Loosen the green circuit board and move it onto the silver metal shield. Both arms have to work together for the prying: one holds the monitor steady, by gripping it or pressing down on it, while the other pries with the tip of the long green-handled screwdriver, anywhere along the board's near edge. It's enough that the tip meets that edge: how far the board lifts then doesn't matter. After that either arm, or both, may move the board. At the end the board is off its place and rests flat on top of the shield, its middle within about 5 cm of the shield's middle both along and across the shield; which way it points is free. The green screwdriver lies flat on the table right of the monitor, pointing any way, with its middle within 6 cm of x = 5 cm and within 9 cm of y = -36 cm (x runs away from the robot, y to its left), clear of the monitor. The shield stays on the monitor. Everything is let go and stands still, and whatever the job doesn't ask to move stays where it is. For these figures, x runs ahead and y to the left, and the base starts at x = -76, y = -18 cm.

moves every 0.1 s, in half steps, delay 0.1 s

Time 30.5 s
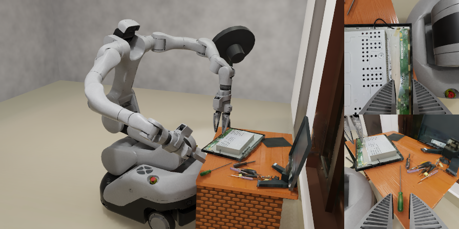C521 R533691612564564543556500417035e412628627 L566697706492599488417500556035e550579787 E500533

R494492497e494482490 Le500484493
R495490496e493480488 L504494495
R498482489
R500484493 L497504502
R501492497 L498504501
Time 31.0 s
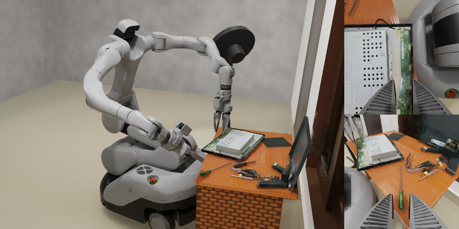C521 R531690611563565543556501417035e411625625 L566697706492599488417500555035e550578787 E500533

R502496499
hold
hold
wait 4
L499524503
L499542503
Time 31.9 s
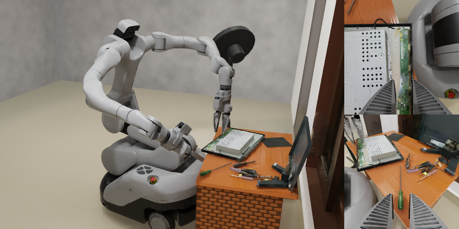C521 R531689611563565543556500417035e411625625 L566698706492599488417500555035e550578787 E500533

L494550506
L496538505
L498528504
L501524502
L502520503
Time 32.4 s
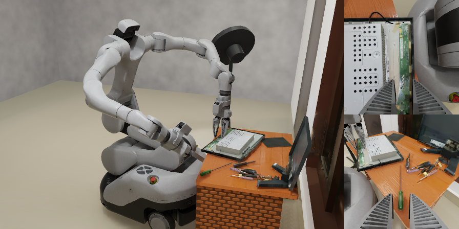C521 R531689611563565543556500417035e411625625 L565706706492599488417500555035e550582785 E500533

L502516503
L501512502
L501512502
L502510503
L504510502
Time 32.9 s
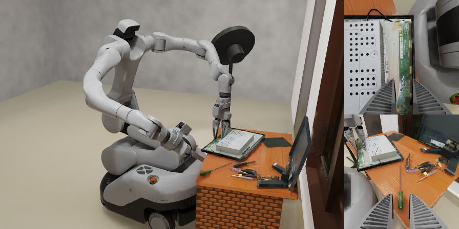C521 R531689611563565543556500417035e411625625 L565708706492599488417500555035e550583785 E500533

L504506502
L501506502
L501504502501500497464
L502504503501500497464
L502504503502500499474
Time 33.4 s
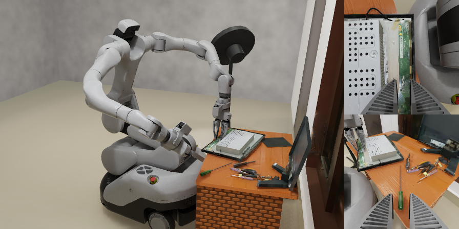C521 R531689611563565543556500417035e411625625 L565709706492599488417500555027e550584785 E500533

L502504503500500500474
L502504503500500500474
L502500503497500495490
L502498503494500490490
L502498503492500486490
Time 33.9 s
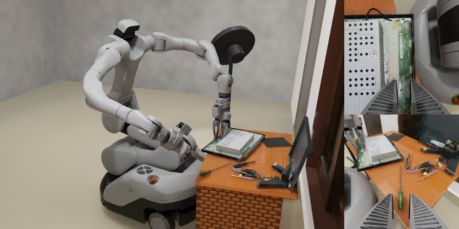C521 R531689611563565543556500417035e411625625 L565709706495599486417504555027e550584787 E500533

L502496503491500484490
L502496503491500484490
L502496503491500484490
L502494503500500496490
L502492503506500506490
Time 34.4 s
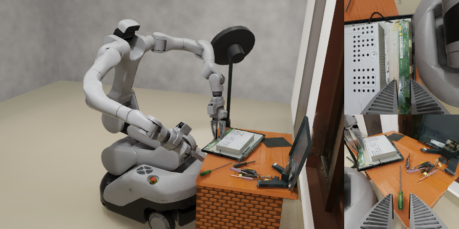C521 R531689611563565543556500417035e411625625 L565708706505598479418516555027e549584794 E500533

L504492502506500506490
L503496501
hold
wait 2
L498478501503500505490
L500454500504500507490
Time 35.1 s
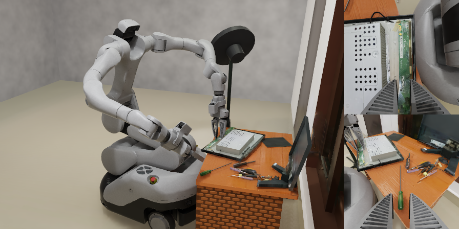C521 R531689611563565543556500417035e411625625 L565706707501598483417511555027e550582792 E500533

L508440493504500507490
L510440489505500509490
L526452469505498509490
L541464451504496507490
L534476455503498505490
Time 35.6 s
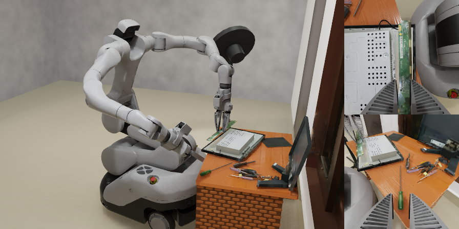C521 R531689611563565543556500417035e411625625 L570694703495599488416502554027e550576784 E500533

L533490450500498504490
L542500445
L542506445500498500490
L525506464e489496442
L518510471e488496449
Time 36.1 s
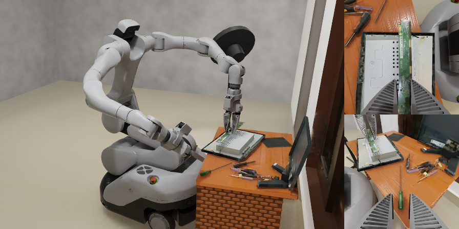C521 R531689611563565543556500417035e411625625 L578694692492599488415500552027e548576769 E500533

L525506467
L521510469500498500490
L511514480
L510512485
L505514492
